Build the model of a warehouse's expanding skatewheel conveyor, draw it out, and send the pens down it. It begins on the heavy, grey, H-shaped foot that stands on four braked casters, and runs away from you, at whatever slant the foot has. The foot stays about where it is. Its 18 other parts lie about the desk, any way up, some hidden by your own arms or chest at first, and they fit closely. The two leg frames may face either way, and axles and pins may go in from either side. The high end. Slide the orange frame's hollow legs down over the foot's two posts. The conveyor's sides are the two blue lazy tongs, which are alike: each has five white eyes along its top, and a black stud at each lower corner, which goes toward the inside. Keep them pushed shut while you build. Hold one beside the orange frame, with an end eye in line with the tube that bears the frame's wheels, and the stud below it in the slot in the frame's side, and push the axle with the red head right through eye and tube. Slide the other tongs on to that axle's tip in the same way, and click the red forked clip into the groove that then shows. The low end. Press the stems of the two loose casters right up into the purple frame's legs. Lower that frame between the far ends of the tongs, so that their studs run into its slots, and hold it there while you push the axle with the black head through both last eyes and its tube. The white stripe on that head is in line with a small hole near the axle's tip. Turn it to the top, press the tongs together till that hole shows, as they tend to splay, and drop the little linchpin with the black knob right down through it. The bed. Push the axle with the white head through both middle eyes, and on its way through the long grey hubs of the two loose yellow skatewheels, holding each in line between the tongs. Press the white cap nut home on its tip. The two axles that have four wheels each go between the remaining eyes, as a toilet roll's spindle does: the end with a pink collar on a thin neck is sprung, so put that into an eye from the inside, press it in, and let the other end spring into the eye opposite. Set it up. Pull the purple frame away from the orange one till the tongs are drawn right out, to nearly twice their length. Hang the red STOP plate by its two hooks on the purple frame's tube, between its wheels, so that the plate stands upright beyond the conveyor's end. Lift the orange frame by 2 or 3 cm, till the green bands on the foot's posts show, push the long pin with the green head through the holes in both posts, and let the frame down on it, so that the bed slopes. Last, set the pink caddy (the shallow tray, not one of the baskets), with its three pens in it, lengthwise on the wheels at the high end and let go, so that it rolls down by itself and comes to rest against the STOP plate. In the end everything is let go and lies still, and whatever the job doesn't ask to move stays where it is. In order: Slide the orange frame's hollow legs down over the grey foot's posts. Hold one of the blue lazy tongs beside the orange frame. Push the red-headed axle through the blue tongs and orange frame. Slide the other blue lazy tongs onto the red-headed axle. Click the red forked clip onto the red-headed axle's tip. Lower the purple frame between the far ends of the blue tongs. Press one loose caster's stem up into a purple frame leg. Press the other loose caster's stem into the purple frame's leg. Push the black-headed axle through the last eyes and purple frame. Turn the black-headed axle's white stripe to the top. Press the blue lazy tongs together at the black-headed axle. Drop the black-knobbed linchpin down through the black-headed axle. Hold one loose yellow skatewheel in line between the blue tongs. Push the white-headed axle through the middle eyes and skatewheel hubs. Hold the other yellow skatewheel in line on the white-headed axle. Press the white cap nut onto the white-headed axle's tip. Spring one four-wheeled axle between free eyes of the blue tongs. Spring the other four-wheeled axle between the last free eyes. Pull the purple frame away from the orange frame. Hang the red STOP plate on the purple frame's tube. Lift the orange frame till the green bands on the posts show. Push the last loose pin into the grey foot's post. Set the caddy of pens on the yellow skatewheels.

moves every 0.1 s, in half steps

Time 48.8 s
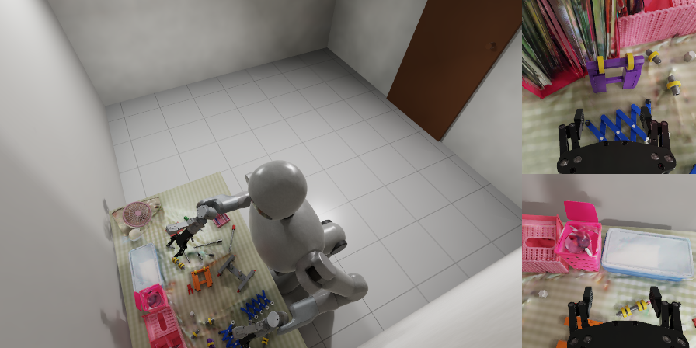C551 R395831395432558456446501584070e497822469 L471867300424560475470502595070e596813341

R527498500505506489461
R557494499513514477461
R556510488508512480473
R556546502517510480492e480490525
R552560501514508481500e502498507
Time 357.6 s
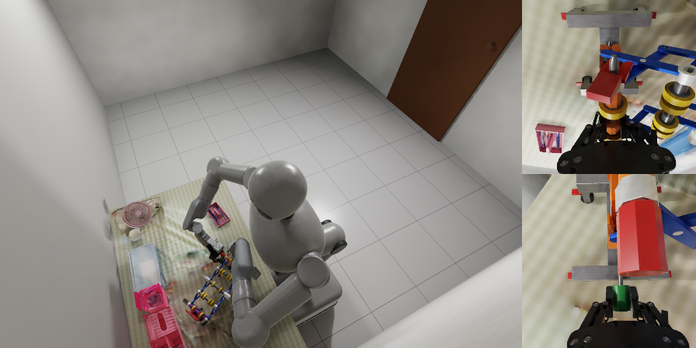C551 R450889404552575459438500421020e448785480 L469862389484598514439501421015e493776305

R502500499495500494500
hold
R506500494
R511500491
R514500490
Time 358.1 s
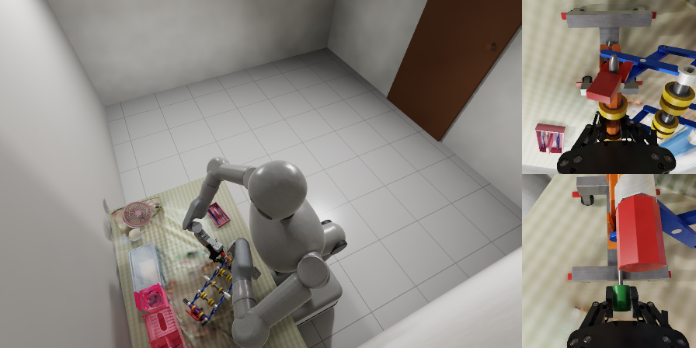C551 R450889403553573458438500422020e448786479 L469862389484598514439501421015e493776305

R514500490
R514500490
R514500490
R513500491
R513500491
R514500490
R514500490
R513500491
R513500491
R514500490
R514500490
R513500491
R513500491
R514500490499496498490
R516500488
R519500485498494499490
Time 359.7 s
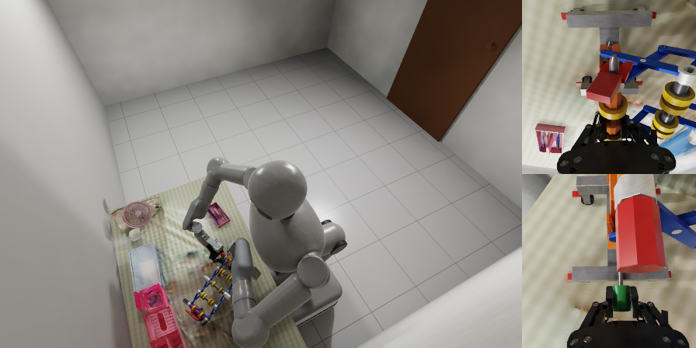C551 R450889403553574458438500421020e448786479 L469862389484598514439501421015e493776305

R522500484498494499490
R522498484
R522498484
R521498486
R521498486497496495490
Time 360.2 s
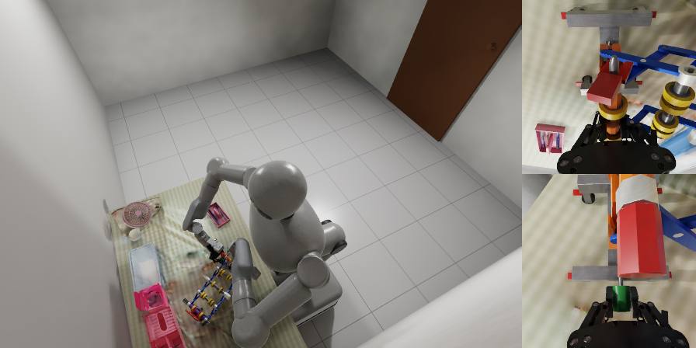C551 R450889403553574459439500421020e448786479 L469862389484598514439501421015e493776305

R519500485497496495490
R519500485
R519498487
R519498487
R519498487
R519498487
R519498487
R519498487
R519498487
R509498492498498499490
R501498498
R501498496498500499514
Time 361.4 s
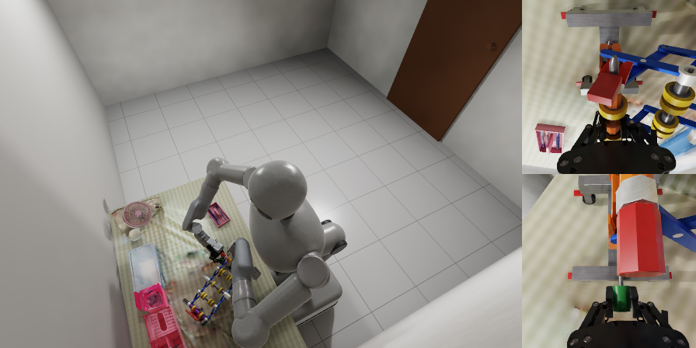C551 R450889403554574459440500420021e448786479 L469862389484598514439501421015e493776305

R501498496500500500510
R501498496500500500507
R500500500
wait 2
L500504500
L500508500
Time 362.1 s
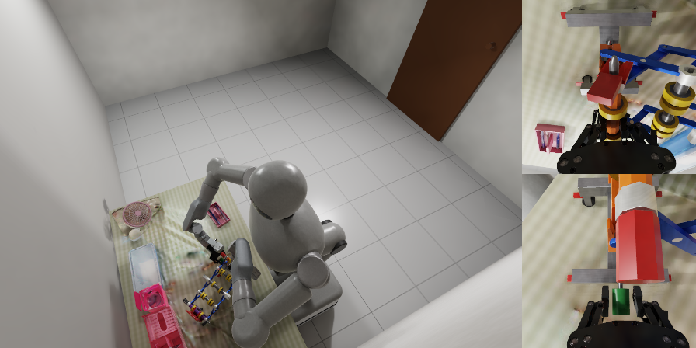C551 R451889403554574459440500420029e448786479 L469862389483598514439501421015e493776306

R489486507 L501510498
R479474514 L502512499
R470466516 L503512497501498498514
R471464514 L503508497499498498513
R476478537504502507494 L504506495498500499511
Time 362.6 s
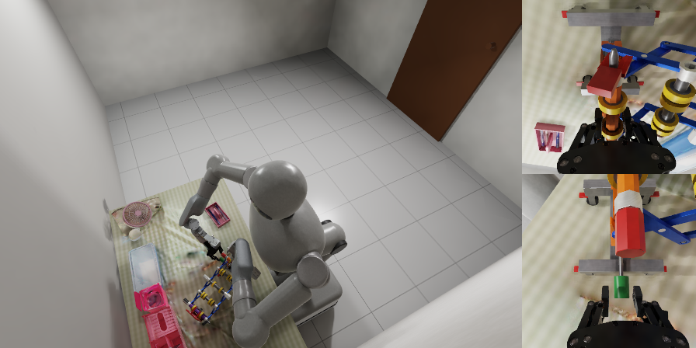C551 R447883407554574460440500420029e448782482 L468863390483597515440502420025e493777306

R479492561510504514494 L504506495
R482498572514506515500 L506506494
R485496571512506514500 L509496490
R485496571512506514500 L512484489
R484498573514506515500 L507476492
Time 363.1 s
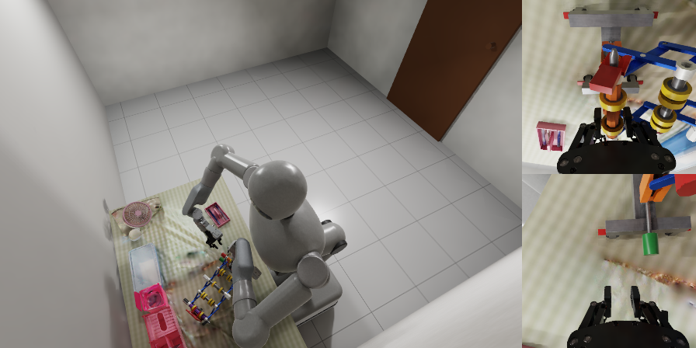C551 R443883425542585467436501423024e453774493 L469861389483597515440502420027e493775305

R484498573514506515500 L505474491
R484498573512506514500 L505474491
R485498571512506514500 L505474491
R487498571512506514500 L512472468497490495500
R487498571512506514500 L516470446496482493500e510450467
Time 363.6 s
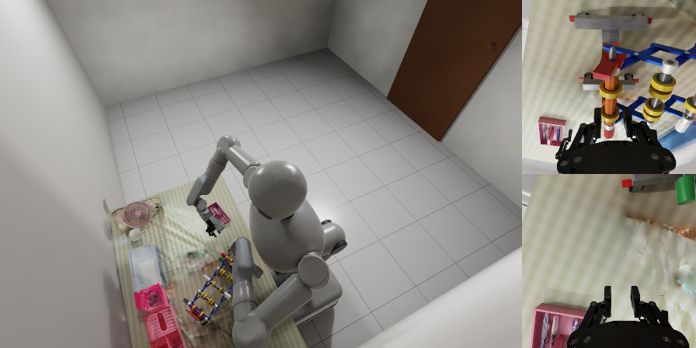C551 R439883443528593475432501426024e460767501 L472853386485598514443503418027e494770301

R488498574515506513500 L515470438495480494500e513438464
R490500574515506513500 L515478436493480496500
R488500574512506514500 L518488434494478494500
R490500574512506514500 L521492437494478492500
R490498574515508513500 L521496437494478492500e523452472
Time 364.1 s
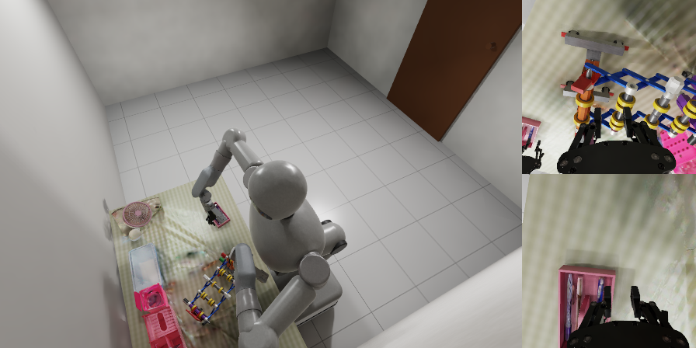C551 R436883462515598486428501430024e467760507 L476848372489599508461503408027e499761292

R490498572515508513500 L521500437496478493500e523446473
R489500572512506514500 L517500432494478494500
R490500572512506514500 L522504436494478492500
R490500572515506513500 L523510440495478490500
R493498565514504510500 L521512446496480493500e525474478
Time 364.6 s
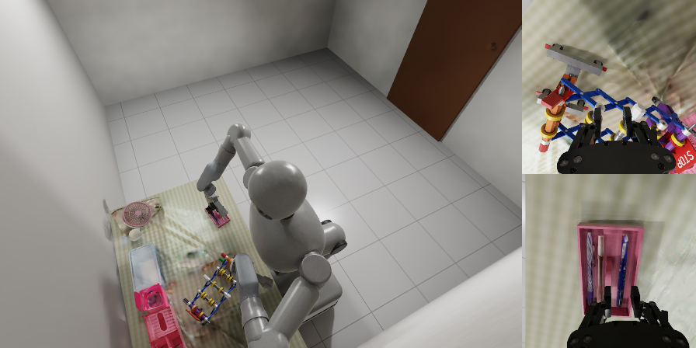C551 R432883480502600497425500434024e472755510 L481849358494600504480502402027e506754285

R495498544508504507500 L514508460497486495500e516468490
R498500520 L514510462495490494500
R500500506 L513516464495490494500
L514516469497490495500
L512514474497490495500
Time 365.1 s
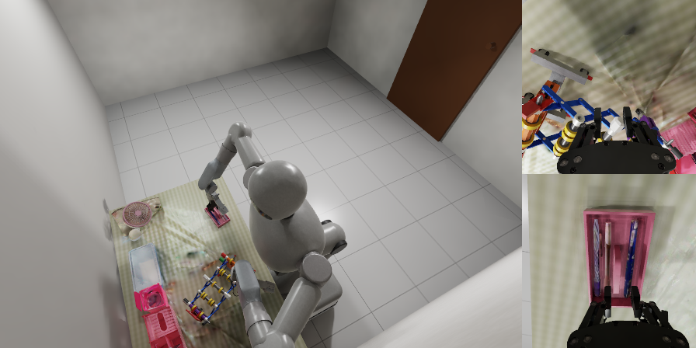C551 R432883483500600500424500435024e473754511 L483851350497600501489501401027e510750283

L511514478499492496500e504486499
L510512480499494498500e502482501
L505508476496494499500
L510508482497494497500
L509510484497494495500
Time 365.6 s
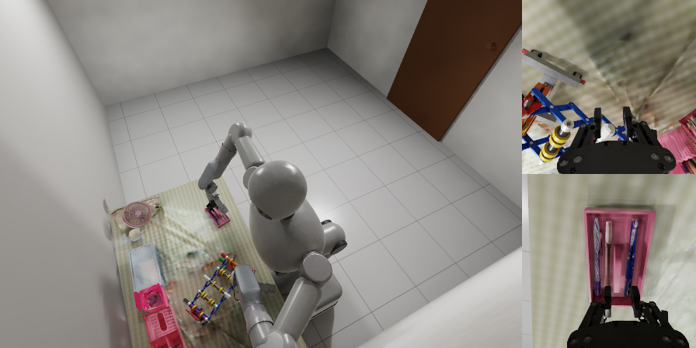C551 R432883484500600500424500435024e473754511 L484853347498600500494500400027e511749282

L509508486
L505506489
L507504492
L506504494
L506504494
L506504495
L506504495
L506504495
L506504495
L506504495
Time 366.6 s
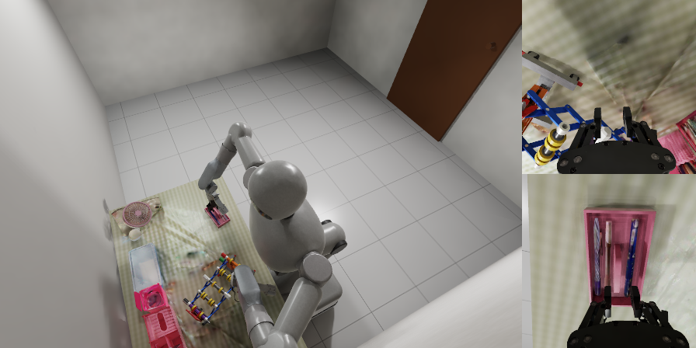C551 R432883484500600500424500435024e473754511 L485854346499600500495500400027e511749282

L503502497
hold
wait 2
R502518501
R502530501500504500500
R504530499
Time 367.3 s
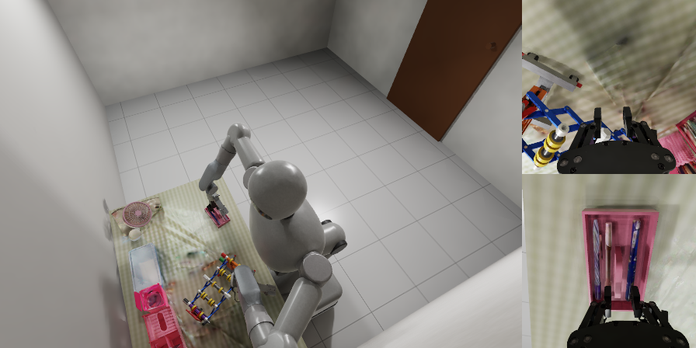C551 R432886484500600500423500436024e472756510 L485854345500600500495500400027e511749282

R502524499499504498500
R502522501
R502520501
R504516499500502500500
R502510499
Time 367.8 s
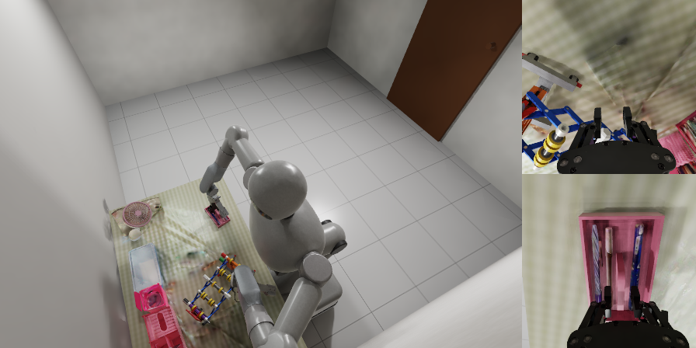C551 R433891484500600500422500438024e469758509 L485854345500600500495500400027e511749282

R501510498
R499514498
R501516498
R500510500501500498476
R500502500501500498476
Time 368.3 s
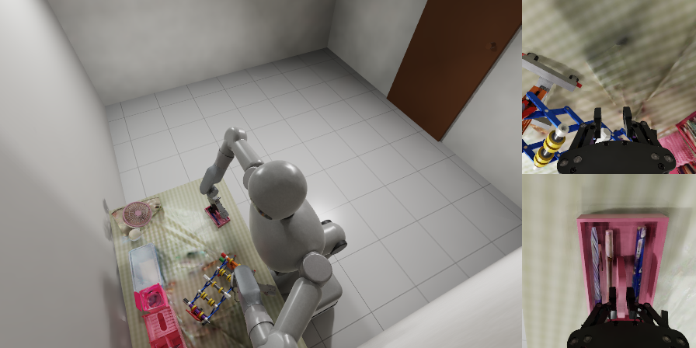C551 R433893484500600500422500438010e468760508 L485854345500600500495500400027e511749282

R501500498500500500487
R499500498500502500493
R499500498500500500492
R499500498500500500492
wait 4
R499476498
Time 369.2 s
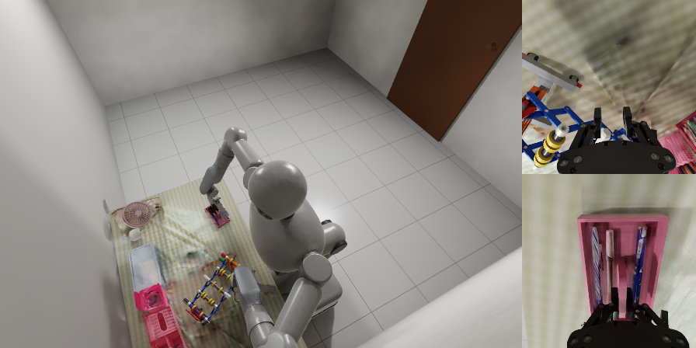C551 R433892484501600500421501438008e468760508 L485854345500600500495500400027e511749282

R497450495
R478454470498488499492
R465472443496478499492
R465484435496478499492
R467484436497478497492
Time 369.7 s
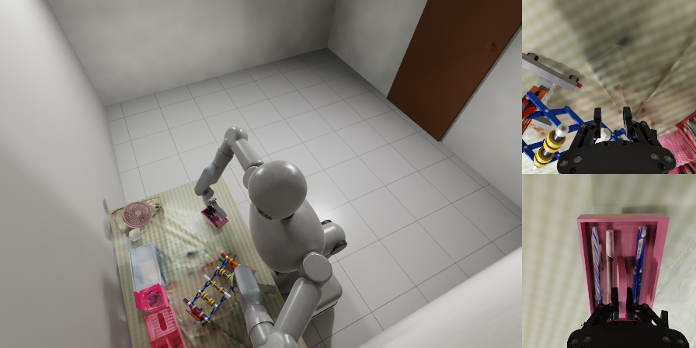C551 R429885475504600500430503428008e468759508 L485854345500600500495500400027e511749282

R466482433497476497492
R461480429496476499492
R474486456498486501492
R474482456496484501492
R474474448497478497492
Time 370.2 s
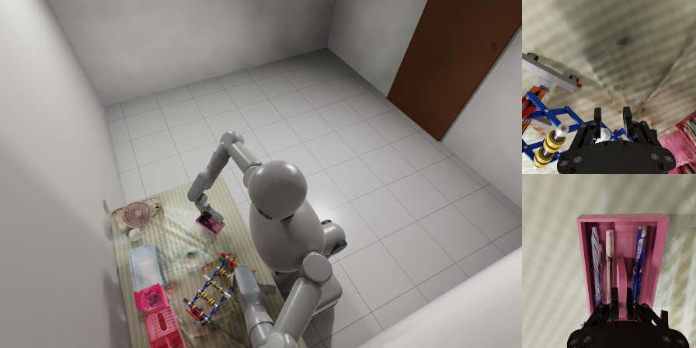C551 R424881462507600499445503417008e462763504 L485854345500600500495500400027e511749282

R465468431494474498492
R476480457496484501492
R479476460498486501492
R480468450496478499492
R475460432494474500492
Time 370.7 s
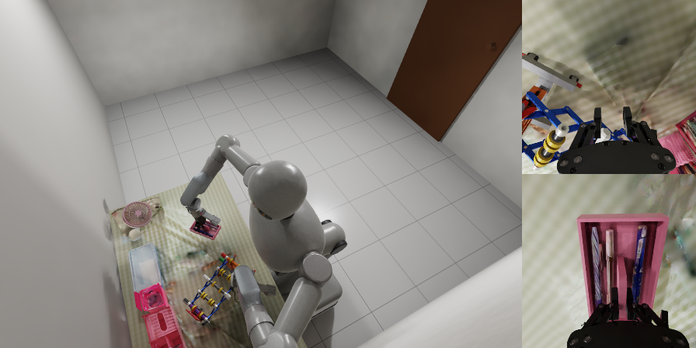C551 R419874449509600498461502408008e457765500 L485854345500600500495500400027e511749282

R475452425494470500492
R476444413492464500492
R481442404490462499492
R489442407492462500492
R495450419493466502492
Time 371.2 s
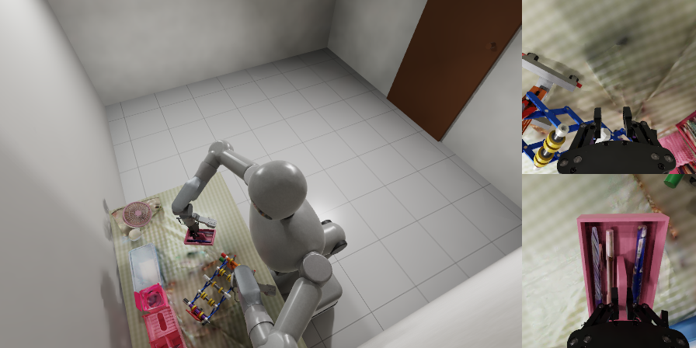C551 R416862429512599496492497400008e450767492 L485854345500600500495500400027e511749282

R501456427493468502492
R505466443496474501492
R512468441495474503492
R519468437495472503492
R519470443498474501492
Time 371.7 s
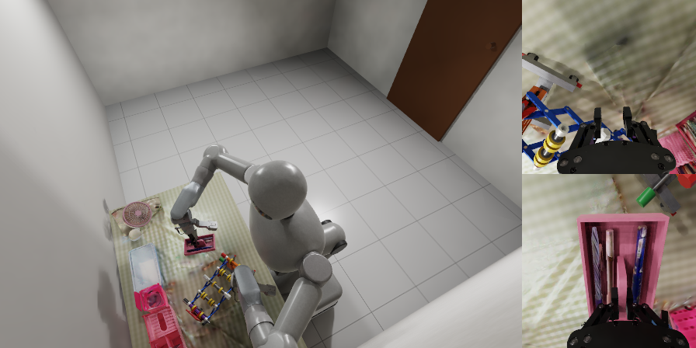C551 R420854414512599496517494402008e444767485 L485854345500600500495500400027e511749282

R523474444498474501492e475476467
R531474440497472503492e471470464
R531474447499472504492
R535478448499474502492
R544482446499472502492
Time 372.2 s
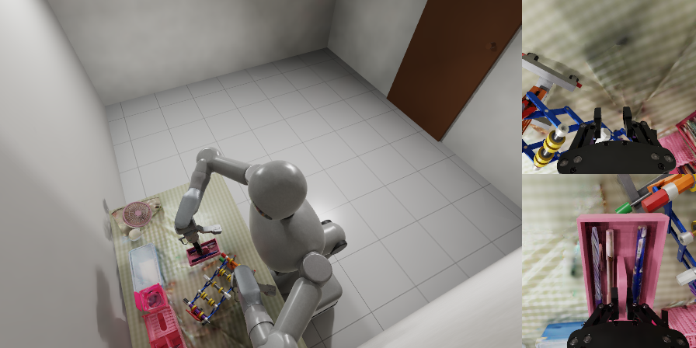C551 R428849400511599498539494408008e438763476 L485854345500600500495500400027e511749282

R540484450499474502492e477470458
R542488452499474502492e477462451
R542486452501474504492
R549486448501472504492
R530492470499484502492
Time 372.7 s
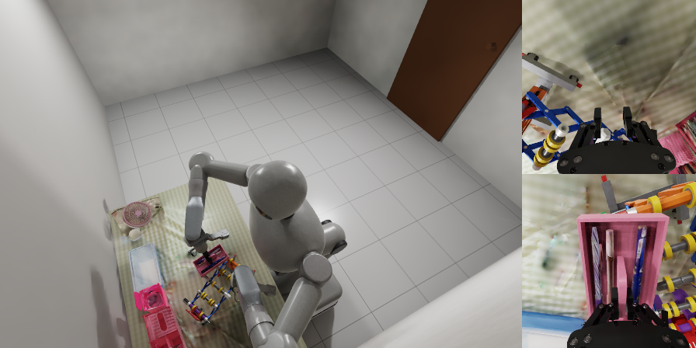C551 R439846389509600501559496419008e433758464 L485854345500600500495500400027e511749282

R534494471500484500492e488464457
R545492462501478502492e486456437
R547488456503474505492
R530494471501484502492
R526496477502488501492
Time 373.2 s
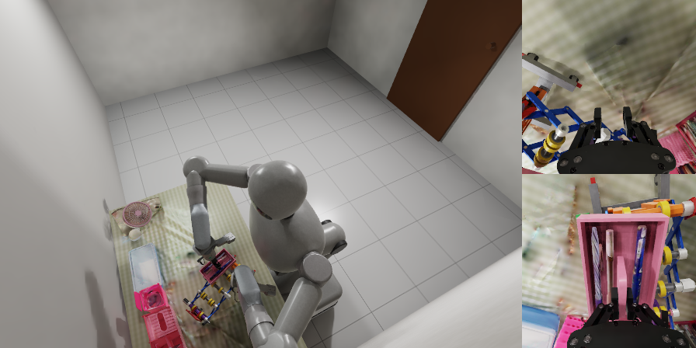C551 R449845381507600504571498429008e431753452 L485854345500600500495500400027e511749282

R528496477502488501492e498460453
R527496475499488502492e501452450
R513494483501490504492
R514496488499492502492
R514498490500494500492
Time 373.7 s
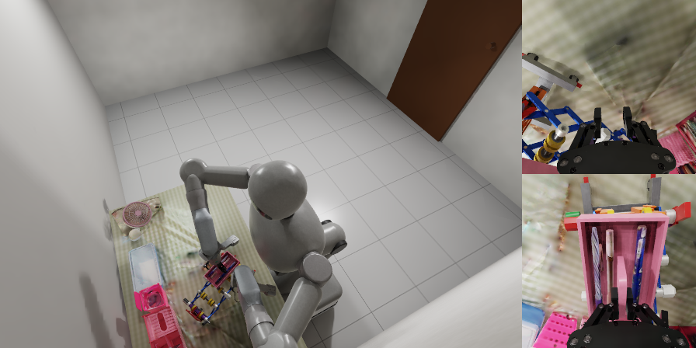C551 R454845376506600505576498436008e431747443 L485854345500600500495500400027e511749282

R512498489500494500492e504470472
R510496488500494500492e506464468
R503494490501494504492
R507496490
R506498494500496500492
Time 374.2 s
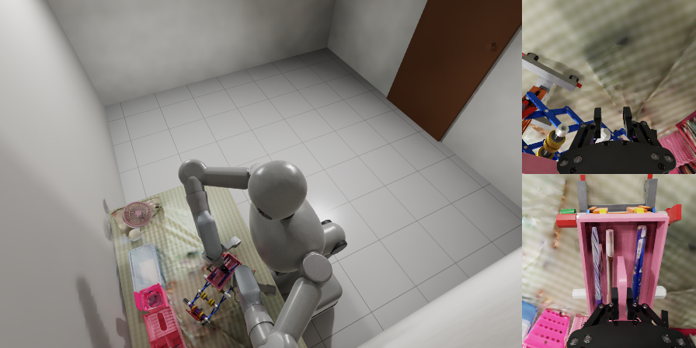C551 R457845374505600505579499439008e432743438 L485854345500600500495500400027e511749282

R503498497
Re502488492
R499498496e502488492
R496498499
hold
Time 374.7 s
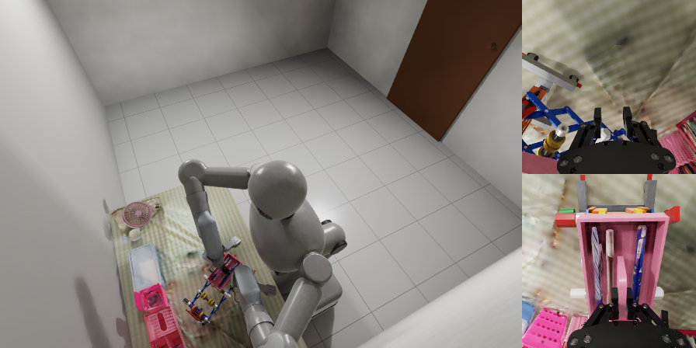C551 R458844374505600505580499440008e432742437 L485854345500600500495500400027e511749282

hold
R499508498
R499518498
R500520500500502500492
R502516501
R501516498
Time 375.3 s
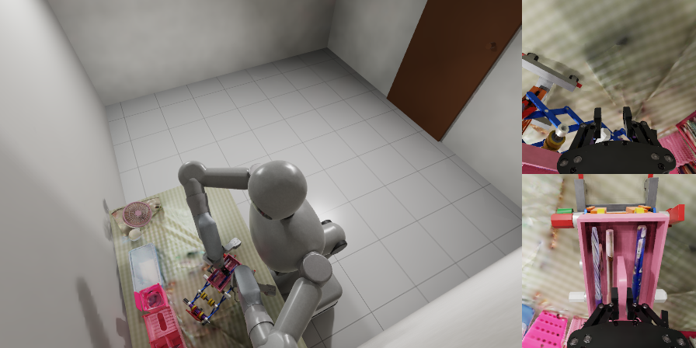C551 R457848373505600505579499439008e432743436 L485854345500600500495500400027e511749282

R501516498
R502514501
R502514501
R500510500
R500504500
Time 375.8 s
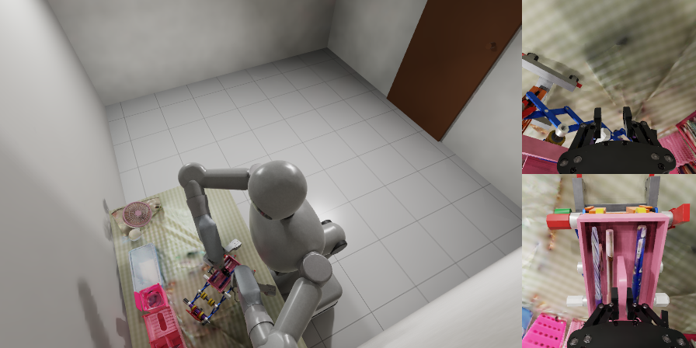C551 R457850373505600505579499439008e432745435 L485854345500600500495500400027e511749282

hold
hold
R502502501499500502526
R500502500499500502526
R502500501500500500521
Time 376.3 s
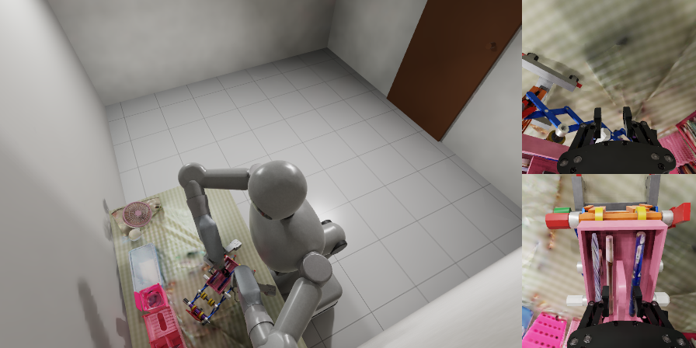C551 R457851373504600504579499439031e432745435 L485854345500600500495500400027e511749282

R501500502500500500505
hold
hold
hold
hold
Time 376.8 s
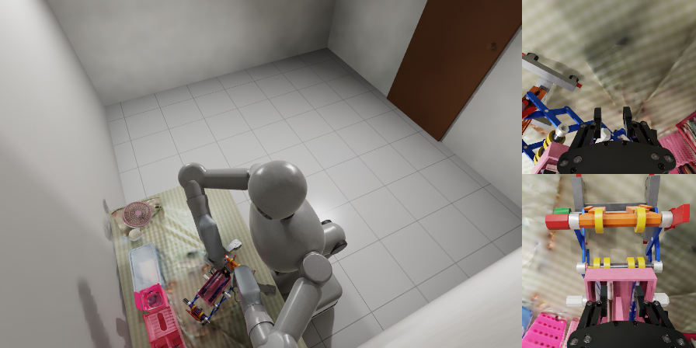C551 R458851373504600504579499439033e432745436 L485854345500600500495500400027e511749282

hold
R498472501
R498444501
R484432505
R471434514
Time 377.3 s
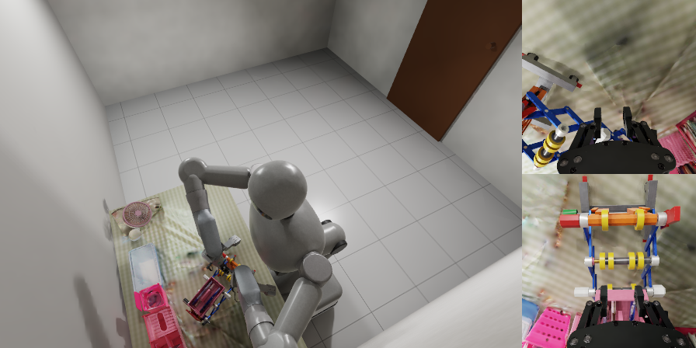C551 R456841375505600505579499439033e433739439 L485854345500600500495500400027e511749282

R463438520
R462440522e513450540
R478462512e510464522
R489484503
hold
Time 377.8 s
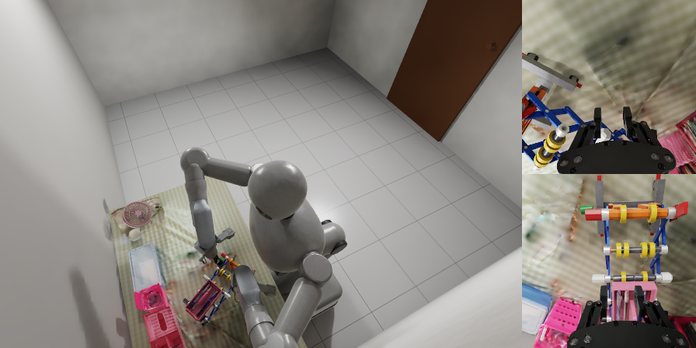C551 R450832379504600504579499439033e434732446 L485854345500600500495500400027e511749282

hold
hold
hold
hold
hold
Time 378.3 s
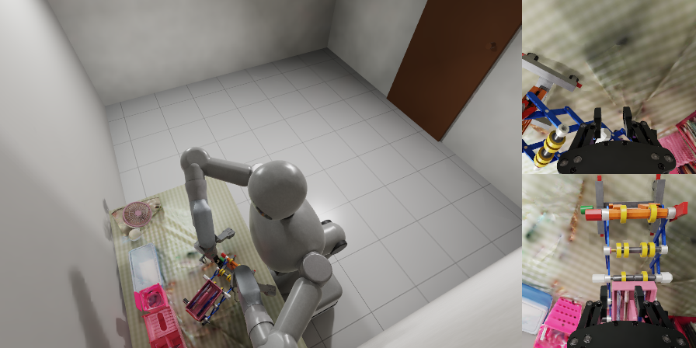C551 R450832379504600504579499439033e434732446 L485854345500600500495500400027e511749282

hold
hold
hold
hold
hold
